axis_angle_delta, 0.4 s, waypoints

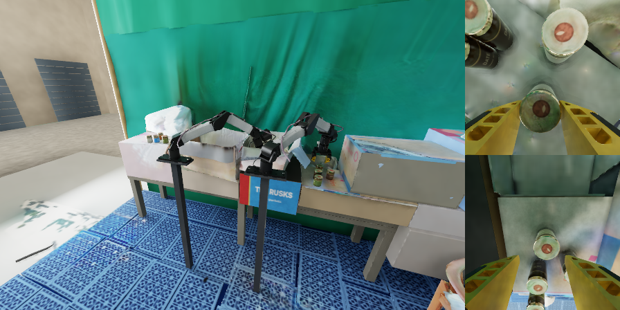R 452 -590 257, 18 2 -98, 1 -100 -1, 64. L 350 -221 249, 23 -33 -92, -81 -58 0, 49. Camera -818 -370 767, 88 30 -38, 32 -95 0

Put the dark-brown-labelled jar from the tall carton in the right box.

right position: 0.4 -0.8 -1.0; rotation: -0.06 -0.86 0.50 7.2; gripper: 6.4
left position: -0.2 0.3 -0.4; rotation: 0.77 0.64 0.07 1.1; gripper: 6.4
